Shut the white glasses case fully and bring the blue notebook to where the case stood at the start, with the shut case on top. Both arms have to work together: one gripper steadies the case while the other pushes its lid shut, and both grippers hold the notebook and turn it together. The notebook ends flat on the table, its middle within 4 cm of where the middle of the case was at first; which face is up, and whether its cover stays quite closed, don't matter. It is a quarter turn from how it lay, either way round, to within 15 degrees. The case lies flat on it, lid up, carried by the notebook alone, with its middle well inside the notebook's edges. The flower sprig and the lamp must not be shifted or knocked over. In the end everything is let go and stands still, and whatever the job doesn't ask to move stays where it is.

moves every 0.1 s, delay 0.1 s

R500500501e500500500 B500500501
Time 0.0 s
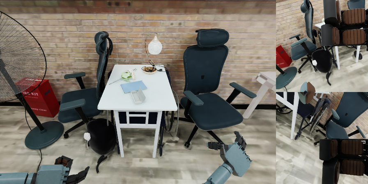C535 R612663350478572566403490478145e603630253 L408678328466542584594509534147e393634245 E500536

R497503503499498501500e501500500 L504499500
R495505505498496502500e503500499 L504499500
R494505508498495503500e504500499 L503499500
R493506510497494503500e505499500
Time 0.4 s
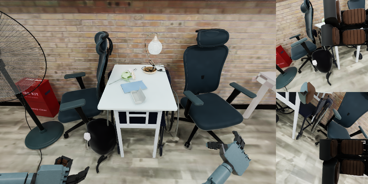C535 R611664351474573563404488475145e604630253 L408678328466542584594509534147e393634245 E500536

R491507513496493503500e506499501
R489507515496491504500e507499501
R487506515496490505500e509499500
R486505516495489504500e510499501
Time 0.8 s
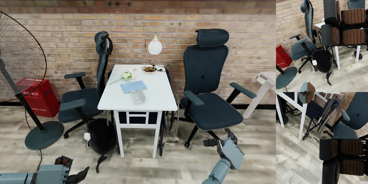C535 R608667357464575555408481465144e607629254 L408678328466542584594509534147e393634245 E500536

R483504517495487504500e510498501
R481502516496486504500e511498501
R479501515496485504500e511498501
R477499514496484504500e512497501
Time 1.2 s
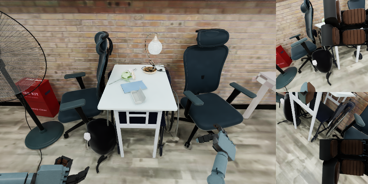C535 R600669365449576541418472449144e611628254 L408678328466542584594509534147e393634245 E500536

R475496512496483503500e513497501
R474492510496482502500e513496501
R473490507497481501500e514496501
R472487503498480500500e514496500
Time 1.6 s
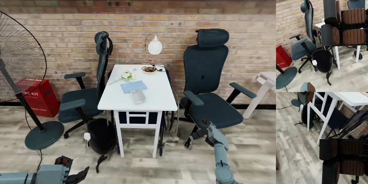C535 R589666370438576520436466432144e617627255 L408678328466542584594509534147e393634245 E500536

R472485499498479500500e514496500
R472483496499479499500e515495500
R473482492500478498500e515494500
R474481487500477497500e515494500
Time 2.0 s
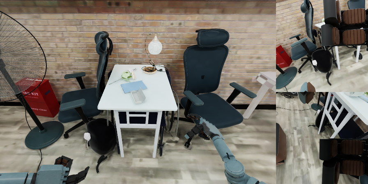C535 R577659370436577498461465415144e623625255 L408678328466542584594509534147e393634245 E500536

R478481483500478495500e514494499
R479480479501478495500e514494499
R481481475502478495500e514494498
R485483472502478493500e514494498
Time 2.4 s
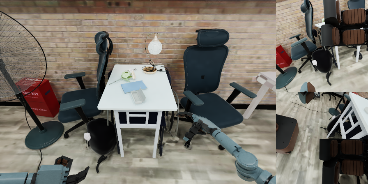C535 R567650362447582478490468406144e630622255 L408678328466542584594509534147e393634245 E500536

R488484470503478492500e514493498
R491485467503479493500e510495497
R494487466503480493500e511494497
R498489465503480491500e511493498
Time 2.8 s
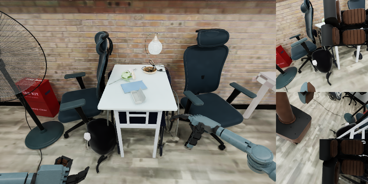C535 R562643349466588467518472406144e636619255 L408678328466542584594509534147e393634245 E500536

R500491465503481491500e511493498
R504493466504481491500e510493498
R506495466503482491500e509494498
R508496468503484491500e509494498
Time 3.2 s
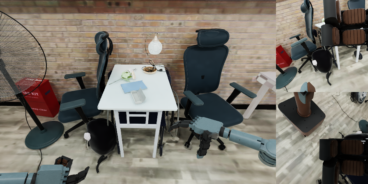C535 R563639334489593466541473413144e640616254 L408678328466542584594509534147e393634245 E500536

R509497470503485492500e508494498
R510498472502486492500e507495498
R511499474502488492500e507495498
R510500478502489493500e506496498
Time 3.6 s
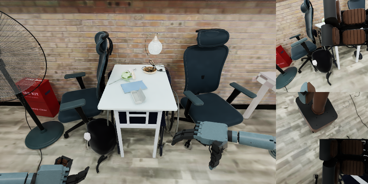C535 R567637321509595470556470423144e644614253 L408678328466542584594509534147e393634245 E500536

R509501480501490494500e505496498
R509500483501492495500e504497498
R507500486501494496500e503498498
R505501490500496497500e502499498
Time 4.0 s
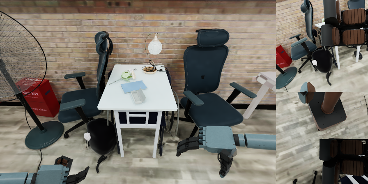C535 R571637314520594474563467430144e646612252 L408678328466542584594509534147e393634245 E500536

R503501494500497498500e501499499
R501501497e500500499
R499502497
R499502497
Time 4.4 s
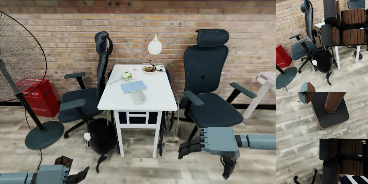C535 R573637312524594476565466432144e646612253 L408678328466542584594509534147e393634245 E500536

R500501498
R500501498
hold
R495501504499498500500 L509490496492496498500
R491502510499496500500 L520481493485491497500
R488502514500494500500 L528474492481489496500
R487502517500492501500 L533469489477487495500
R485502519500492501500 L536464490476485495500
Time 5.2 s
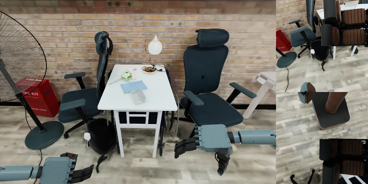C535 R569638317526594477570466437144e642612260 L418670324458566563588515544147e402634247 E500536

R483502520499492500500 L538463489474484494500
R483502519499491500500 L539463490474485494500
R483502520500491500500 L538463490474485494500
R485502518500492500500 L535465491477486495500
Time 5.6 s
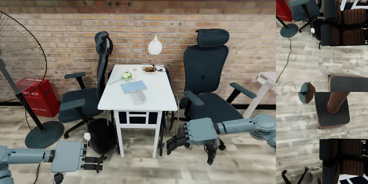C535 R562640325529594481578466447144e633610273 L434655317454588515577530557147e416631257 E500536

R486501516499493501500 L532469492480488495500
R489501513499495501500 L525476493484491496500
R491500510500496500500 L519481495487493497500
R495500505 L510490498493496498500
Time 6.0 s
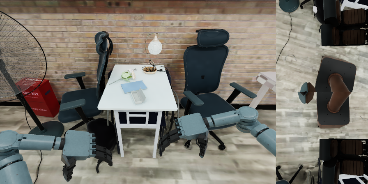C535 R557641332530594483583466455144e625607282 L446643313461590479568543559146e427625265 E500536

L502498501e497501500
Le495503499
hold
hold
